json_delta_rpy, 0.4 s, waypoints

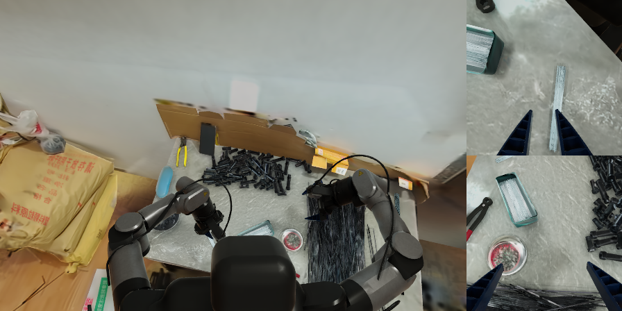R 394 -311 172, 2 59 -81, 100 -4 0, 98. L 320 60 61, -35 -26 -90, -59 81 -1, 25. Camera -12 15 1313, 49 -3 -87, -4 -100 2

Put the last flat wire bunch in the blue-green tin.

{"right": {"position": {"x": -0.2, "y": 0.1, "z": -0.2}}, "left": {"position": {"x": -0.3, "y": 21.0, "z": -1.2}, "rotation": {"roll": 0.5, "pitch": -0.2, "yaw": -8.6}}}
